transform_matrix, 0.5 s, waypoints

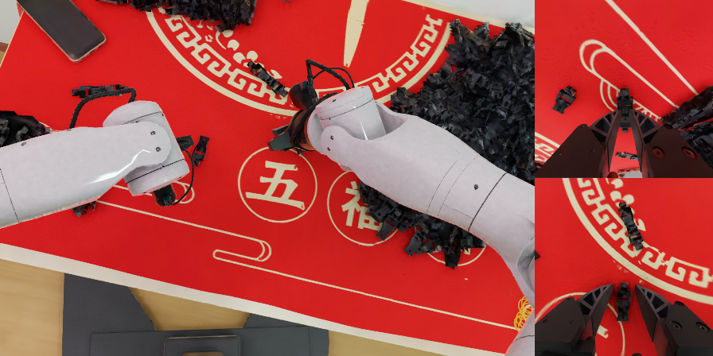R 466 -167 12, 34 16 -93, 43 -90 1, 37. L 407 96 18, 24 11 -96, -42 91 0, 20. Camera 148 -4 846, 27 -13 -96, -2 -99 13
right matrix: 0.833 0.432 0.345 0.466 0.402 -0.902 0.159 -0.167 0.379 0.007 -0.925 0.012; gripper: 0.037
left matrix: -0.874 -0.422 0.240 0.407 -0.408 0.907 0.108 0.096 -0.263 -0.003 -0.965 0.018; gripper: 0.020

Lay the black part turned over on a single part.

right matrix: 0.836 0.433 0.338 0.466 0.402 -0.902 0.161 -0.167 0.374 0.001 -0.927 0.011; gripper: 0.030
left matrix: -0.874 -0.422 0.240 0.406 -0.408 0.907 0.108 0.096 -0.263 -0.003 -0.965 0.017; gripper: 0.048
